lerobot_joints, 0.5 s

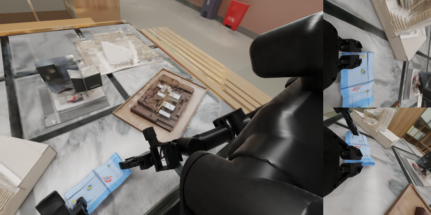R joints -21 -2 79 -88 -76 -1 -47, 290 273 51, 50 58 -64, 18 -79 -58, 9. L joints 38 19 40 -126 31 60 -10, 248 501 43, 56 12 -82, 21 -98 0, 9. Camera 59 337 732, 46 -46 -75, -58 -80 13
{"right_j1.pos": -21.3, "right_j2.pos": -2.5, "right_j3.pos": 79.1, "right_j4.pos": -88.4, "right_j5.pos": -76.2, "right_j6.pos": -1.0, "right_j7.pos": -46.5, "right_grip.pos": 11, "left_j1.pos": 38.3, "left_j2.pos": 19.2, "left_j3.pos": 40.3, "left_j4.pos": -126.2, "left_j5.pos": 31.1, "left_j6.pos": 60.1, "left_j7.pos": -10.3, "left_grip.pos": 11}

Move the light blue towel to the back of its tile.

{"right_j1.pos": -22.5, "right_j2.pos": -1.9, "right_j3.pos": 79.1, "right_j4.pos": -92.4, "right_j5.pos": -77.2, "right_j6.pos": 0.0, "right_j7.pos": -50.8, "right_grip.pos": 0, "left_j1.pos": 39.2, "left_j2.pos": 19.6, "left_j3.pos": 43.4, "left_j4.pos": -131.7, "left_j5.pos": 36.6, "left_j6.pos": 65.2, "left_j7.pos": -6.8, "left_grip.pos": 0}
